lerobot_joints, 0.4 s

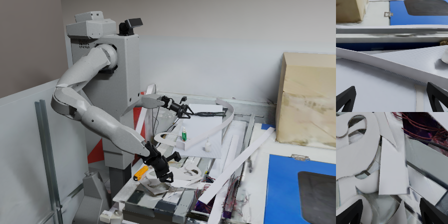R joints -34 -75 61 81 -59 -28 42, 536 -482 107, 29 52 -81, 57 -77 -29, 70. L joints -31 4 2 -125 5 26 -1, 445 235 151, 93 -1 -36, -1 -100 2, 89. Camera 953 -1662 890, -32 88 -34, 94 34 0
{"right_j1.pos": -34.1, "right_j2.pos": -75.4, "right_j3.pos": 60.8, "right_j4.pos": 81.1, "right_j5.pos": -58.9, "right_j6.pos": -28.1, "right_j7.pos": 42.4, "right_grip.pos": 77, "left_j1.pos": -31.0, "left_j2.pos": 3.7, "left_j3.pos": 1.9, "left_j4.pos": -125.3, "left_j5.pos": 5.2, "left_j6.pos": 25.6, "left_j7.pos": -0.5, "left_grip.pos": 99}

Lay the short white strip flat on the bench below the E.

{"right_j1.pos": -34.0, "right_j2.pos": -71.5, "right_j3.pos": 61.3, "right_j4.pos": 78.5, "right_j5.pos": -58.2, "right_j6.pos": -27.4, "right_j7.pos": 40.3, "right_grip.pos": 78, "left_j1.pos": -31.0, "left_j2.pos": 3.7, "left_j3.pos": 1.9, "left_j4.pos": -125.3, "left_j5.pos": 5.2, "left_j6.pos": 25.6, "left_j7.pos": -0.5, "left_grip.pos": 99}
